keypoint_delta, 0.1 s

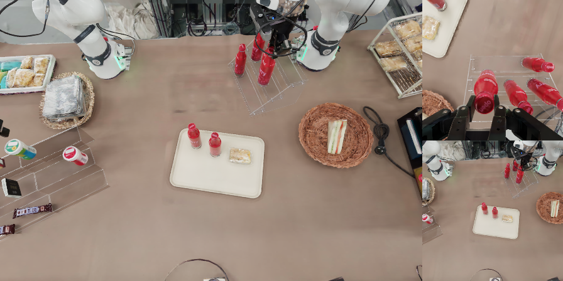R 196 632 586, -3 100 -1, -28 0 96, 28. Camera 950, -3 93 37, 100 4 0

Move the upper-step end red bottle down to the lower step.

R467517486498500527513500473
